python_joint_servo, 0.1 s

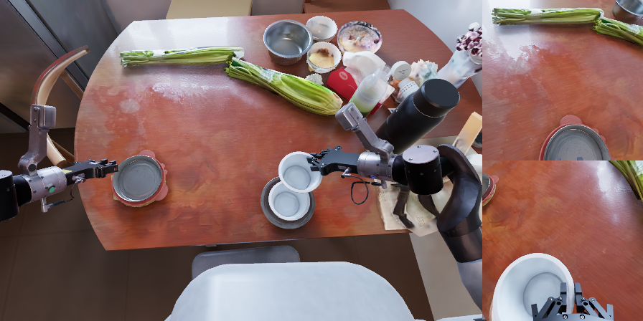R joints -10 52 2 -122 45 57 27, 377 -186 137, 44 59 -68, 65 -73 -21, 10. L joints -7 99 33 -108 -97 26 -12, 409 346 136, 51 -40 -76, -33 -91 25, 21. Camera 117 26 822, 37 -3 -93, -9 -100 0
right.servo_j([-0.174, 0.899, 0.043, -2.138, 0.788, 0.987, 0.477])
right.gripper.move(0.010)
left.servo_j([-0.131, 1.725, 0.578, -1.887, -1.688, 0.461, -0.206])
left.gripper.move(0.021)

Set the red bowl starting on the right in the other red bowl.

right.servo_j([-0.212, 0.926, 0.047, -2.168, 0.842, 0.965, 0.433])
right.gripper.move(0.000)
left.gripper.move(0.022)
